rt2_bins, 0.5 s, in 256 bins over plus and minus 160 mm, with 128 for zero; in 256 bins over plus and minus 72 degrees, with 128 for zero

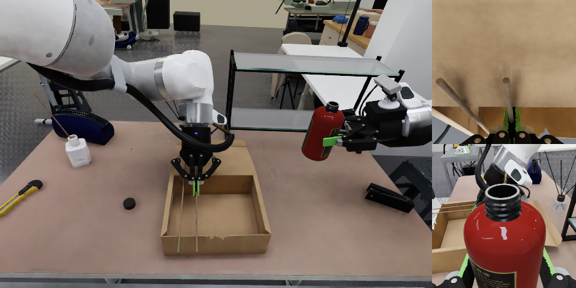R 421 -261 221, 8 96 -26, 100 -8 0, 70. L 342 48 84, -61 -3 -79, 5 -100 0, 3. Camera -54 20 554, 78 -3 -62, 0 -100 4

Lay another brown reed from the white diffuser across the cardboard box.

0 128 128 128 128 128 128 169 128 128 129 128 128 128 255
